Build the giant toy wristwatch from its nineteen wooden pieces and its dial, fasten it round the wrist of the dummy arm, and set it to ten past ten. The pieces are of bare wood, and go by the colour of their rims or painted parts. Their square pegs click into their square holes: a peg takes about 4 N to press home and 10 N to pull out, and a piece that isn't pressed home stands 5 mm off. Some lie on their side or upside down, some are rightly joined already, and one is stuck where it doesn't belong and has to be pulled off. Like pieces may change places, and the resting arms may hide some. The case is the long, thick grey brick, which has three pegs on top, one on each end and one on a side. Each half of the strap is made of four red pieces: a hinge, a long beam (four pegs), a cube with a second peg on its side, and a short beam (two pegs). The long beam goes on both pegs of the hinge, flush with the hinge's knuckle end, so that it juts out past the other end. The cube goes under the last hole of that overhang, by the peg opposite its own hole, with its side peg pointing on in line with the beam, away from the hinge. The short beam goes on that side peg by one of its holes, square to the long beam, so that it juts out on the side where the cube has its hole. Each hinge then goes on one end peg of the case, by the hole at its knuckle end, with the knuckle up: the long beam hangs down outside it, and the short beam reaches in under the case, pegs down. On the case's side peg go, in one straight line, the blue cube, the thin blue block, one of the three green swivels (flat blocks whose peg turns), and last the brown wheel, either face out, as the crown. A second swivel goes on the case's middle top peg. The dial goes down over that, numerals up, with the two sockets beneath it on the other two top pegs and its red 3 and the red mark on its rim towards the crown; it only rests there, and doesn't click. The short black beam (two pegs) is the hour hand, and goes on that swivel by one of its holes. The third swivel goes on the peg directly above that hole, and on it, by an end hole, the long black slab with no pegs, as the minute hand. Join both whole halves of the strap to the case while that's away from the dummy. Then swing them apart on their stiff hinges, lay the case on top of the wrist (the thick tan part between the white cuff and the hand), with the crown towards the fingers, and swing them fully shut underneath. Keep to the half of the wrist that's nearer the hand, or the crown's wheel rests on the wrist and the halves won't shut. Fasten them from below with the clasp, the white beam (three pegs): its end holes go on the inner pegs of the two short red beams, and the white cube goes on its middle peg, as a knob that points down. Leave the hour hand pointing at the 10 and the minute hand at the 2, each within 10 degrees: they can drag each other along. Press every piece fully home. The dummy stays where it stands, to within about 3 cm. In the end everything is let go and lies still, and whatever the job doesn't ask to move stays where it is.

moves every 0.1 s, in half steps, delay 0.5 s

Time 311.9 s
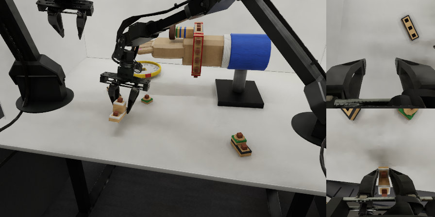C531 R469604424477595478595517475031 L431556451491596528401490503046

R532400516479560547490 L599444457483460469500
R544408526482566542490 L607448453481458467500
R555416531483568536490 L609456453481458465500
R570430533484570532490 L613466452481456465500
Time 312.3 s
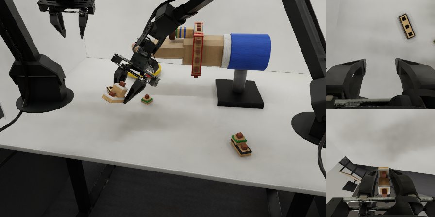C531 R471588418444578472577537447031 L437554449495597523400496494046

R583442534483572528490 L615472452480456463500
R596460531482572524490 L616474450478454464500
R608470531484574520490 L616478450478454464500
R619490522483574516490 L617490451478454462500
